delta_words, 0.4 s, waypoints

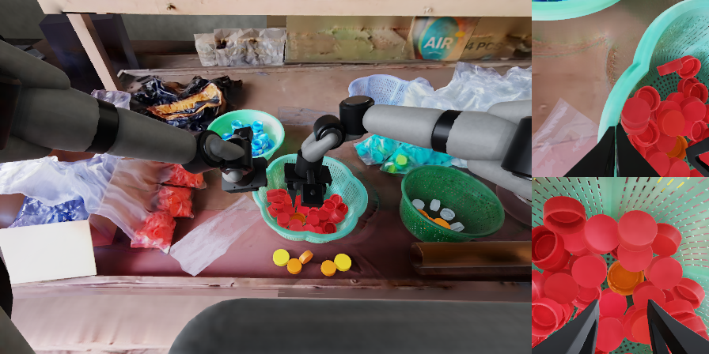R 87 501 395, -6 98 -21, -100 -5 5, 38. L -21 478 440, 32 83 45, 95 -30 -12, 1. Base. Camera 565, 0 72 69, 100 0 0

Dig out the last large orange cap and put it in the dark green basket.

R right 2 down 2 near 2 tipaway 1 cw 15 tipright 1 close 9 L right 0 tipaway 0 close 1 B500500500
